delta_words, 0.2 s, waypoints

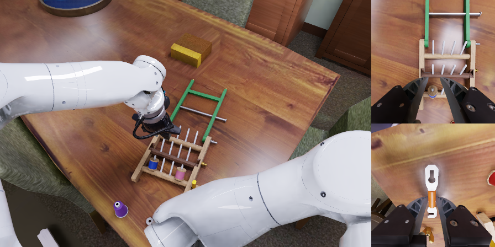R 25 791 156, 15 98 11, -59 0 81, 14. L -79 691 453, 6 98 16, 93 0 -37, 24. Camera 804, 0 81 59, 100 0 0

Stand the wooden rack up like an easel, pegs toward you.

R right 0 tipaway 0 close 14 L left 8 down 15 away 7 tipaway 0 close 1
